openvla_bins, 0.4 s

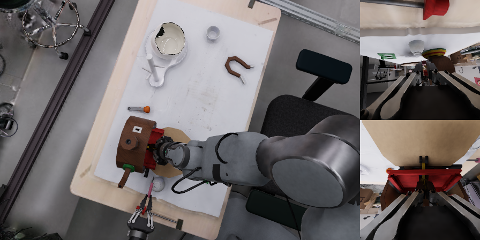R -105 96 929, -53 -1 85, -23 96 -13, 5. L -110 269 935, 19 -78 59, -97 -24 0, 9. Camera 1037, 1 -13 -99

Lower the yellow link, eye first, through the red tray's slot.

129 129 129 130 121 129 0 128 128 128 128 128 128 0
